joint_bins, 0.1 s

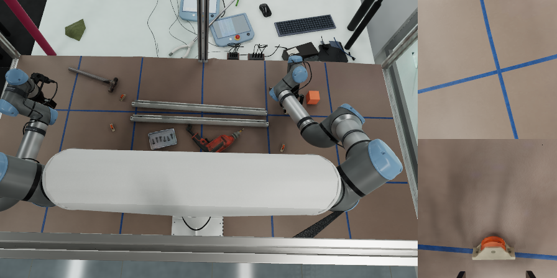R joints 65 -41 37 -114 136 -9, 613 -535 42, -61 -8 -79, 14 -99 0, 66. L joints -87 -90 -95 -94 -129 6, 520 811 223, 7 11 -99, -25 -96 -13, 88. Camera -187 -30 1598, 36 -1 -93, 1 -100 2

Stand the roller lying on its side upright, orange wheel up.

128 128 127 129 128 128 191 128 128 128 128 128 128 255
